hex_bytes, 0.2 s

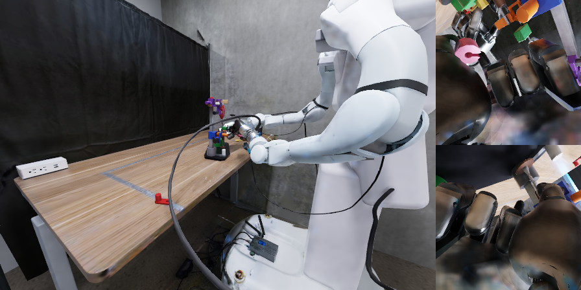R 44 193 909, -34 52 -78, 92 1 -39, 29, tips -23 -142 244, -21 -180 244, -5 -143 145, 21 -137 143, 37 -147 131. L 118 164 841, -28 51 81, -39 -83 39, 29, tips -43 147 230, -43 188 229, -20 155 132, 0 156 130, 15 166 116. Camera 294, 0 26 97, 100 0 0

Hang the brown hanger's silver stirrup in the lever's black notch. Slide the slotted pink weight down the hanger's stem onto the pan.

8238017CC800800800ADB800800800800800800800800800800800800800800800800800800800800800FFF800800800800800800800800800800800800800800800
